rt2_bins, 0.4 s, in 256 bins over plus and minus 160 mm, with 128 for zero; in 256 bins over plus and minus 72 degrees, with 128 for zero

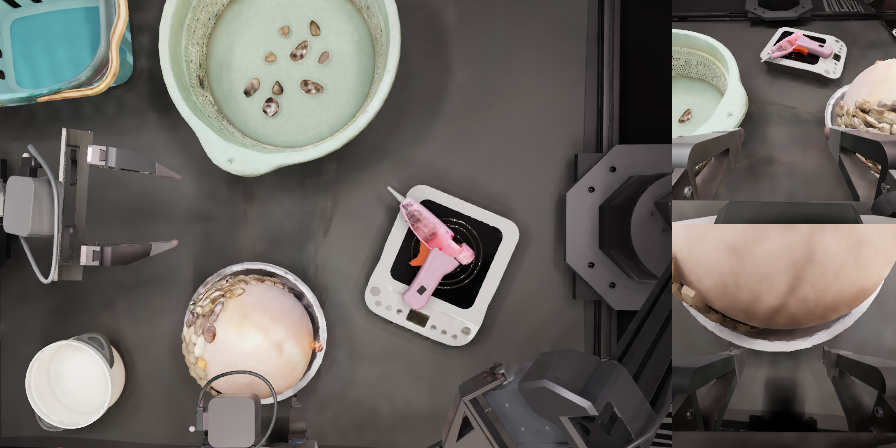R -232 6 52, 38 4 -93, 10 -100 0, 66. L 21 91 152, -7 -87 -49, -100 7 2, 65. Camera 22 -132 689, -3 8 -100, 0 -100 -8

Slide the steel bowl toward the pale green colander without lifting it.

0 162 125 129 128 128 128 0 128 128 128 128 128 128 3
